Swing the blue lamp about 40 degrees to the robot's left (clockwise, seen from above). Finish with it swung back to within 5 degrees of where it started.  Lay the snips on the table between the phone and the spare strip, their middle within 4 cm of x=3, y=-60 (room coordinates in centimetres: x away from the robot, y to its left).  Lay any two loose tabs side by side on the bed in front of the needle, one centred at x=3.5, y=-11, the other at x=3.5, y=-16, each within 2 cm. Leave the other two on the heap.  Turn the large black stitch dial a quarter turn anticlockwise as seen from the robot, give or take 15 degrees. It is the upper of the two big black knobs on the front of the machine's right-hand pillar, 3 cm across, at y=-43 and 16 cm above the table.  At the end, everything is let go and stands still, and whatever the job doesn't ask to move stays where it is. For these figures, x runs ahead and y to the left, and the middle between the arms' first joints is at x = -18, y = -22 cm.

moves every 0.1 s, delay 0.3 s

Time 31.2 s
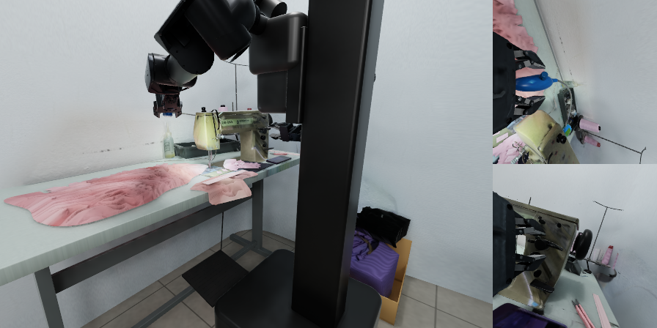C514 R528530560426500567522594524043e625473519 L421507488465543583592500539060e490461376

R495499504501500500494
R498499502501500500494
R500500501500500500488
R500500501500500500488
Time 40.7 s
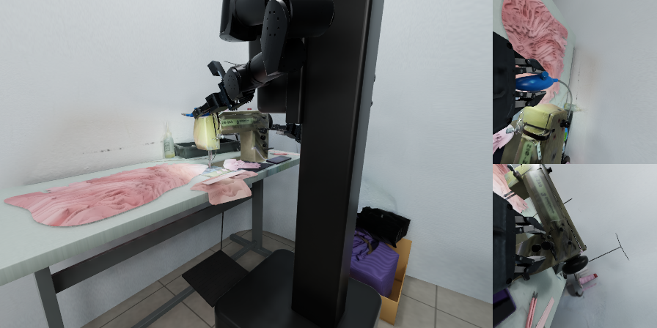C514 R535528552425500567560543567049e623473513 L453507480420544541546499589037e530454383

L501501500500500499505
hold
hold
hold
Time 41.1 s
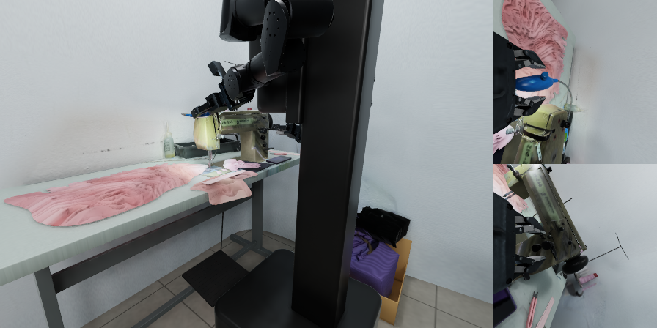C514 R535528552426500567560543567049e623473513 L453507480420544541546500589062e530453383

L503498497
L507496494
L516492487
L523489482
L528490479
L528491478
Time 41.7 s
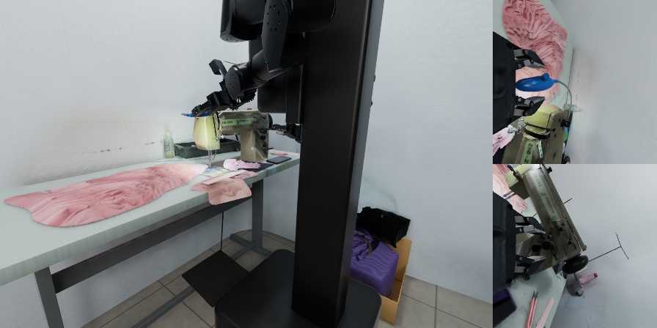C514 R535528552426500567560543567049e623473513 L455504477419542541545500589062e530447382

L522496483
L516499488
L508500494
L504501498
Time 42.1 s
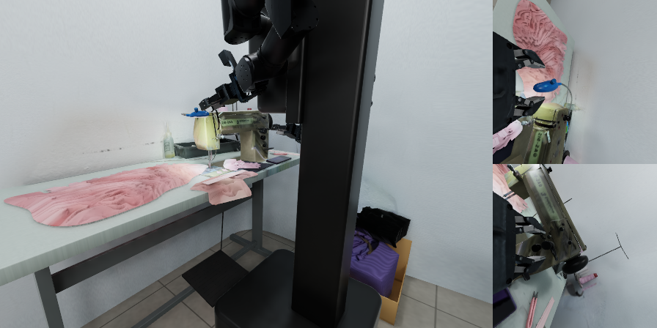C514 R535528552426500567560543567049e623473513 L465500470420543541546500589062e529432378

hold
hold
hold
hold
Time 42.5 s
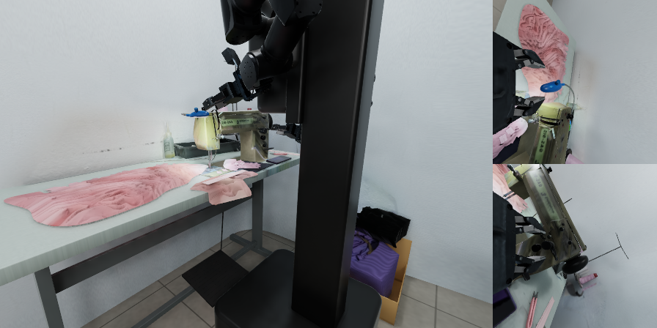C514 R535528552426500567560543567049e623473513 L466499469420544541546500589062e528428378

hold
hold
hold
hold
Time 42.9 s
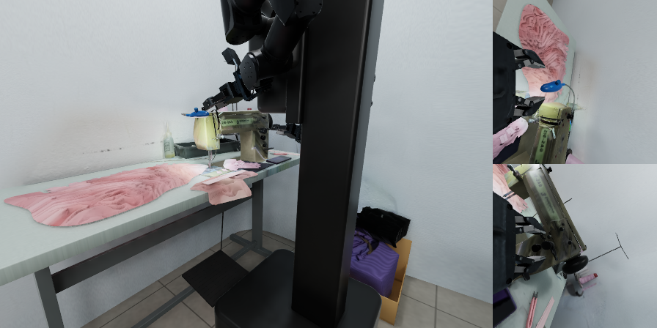C514 R535528552426500567560543567049e623473513 L467499469420544541546500589062e528428378

hold
hold
hold
hold
